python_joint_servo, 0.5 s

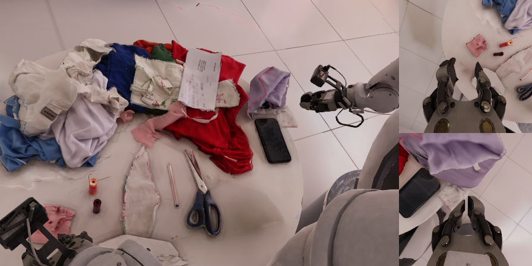R joints 2 -51 -86 -75 19 -10 -36, 395 -366 52, 51 37 -77, 56 -83 -3, 5. L joints 149 -38 -108 -124 19 35 -14, 222 463 168, 52 24 -82, 42 -91 0, 40. Camera 62 462 822, 36 -46 -81, -44 -85 28
right.servo_j([0.028, -0.897, -1.498, -1.304, 0.324, -0.178, -0.624])
right.gripper.move(0.005)
left.servo_j([2.600, -0.656, -1.887, -2.162, 0.339, 0.610, -0.248])
left.gripper.move(0.040)

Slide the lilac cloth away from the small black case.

right.servo_j([-0.112, -0.942, -1.455, -1.086, 0.318, -0.265, -0.638])
left.gripper.move(0.042)
